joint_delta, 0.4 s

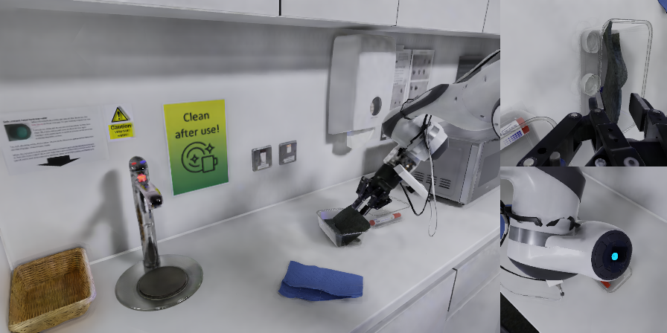R joints -6 28 -28 -100 58 106 -32, 629 -180 86, 29 59 -75, 34 67 66, 33. Camera 132 642 533, 75 -58 -31, -61 -79 -2

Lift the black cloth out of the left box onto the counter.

R506491498488497510501501
